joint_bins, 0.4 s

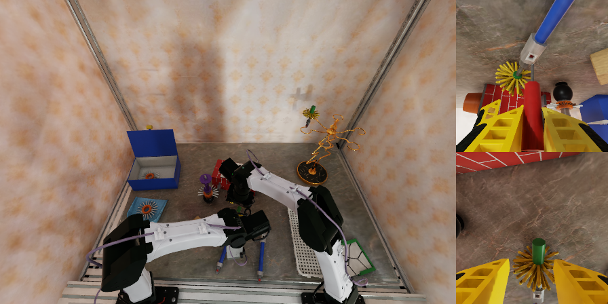R joints 44 123 104 -63 2 63, 323 4 87, 12 7 -99, -32 -94 -10, 42. L joints -62 98 71 -53 -32 108, 219 30 118, 55 8 -83, -15 99 0, 16. Camera -86 24 823, 69 3 -72, 4 -100 -1

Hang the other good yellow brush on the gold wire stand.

128 128 129 128 128 128 118 128 128 128 128 128 128 0
